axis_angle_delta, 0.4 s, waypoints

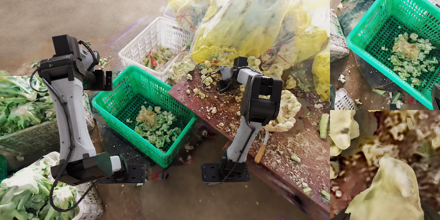R 443 -282 16, 38 14 -92, 32 -95 -1, 51. L 273 281 302, 48 2 -88, 2 -100 -1, 98. Camera -127 24 835, 47 1 -88, -1 -100 -2

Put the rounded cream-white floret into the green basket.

right position: -1.4 1.0 3.7; rotation: 0.11 0.89 0.44 0.9; gripper: 4.7
left position: 0.0 0.0 0.0
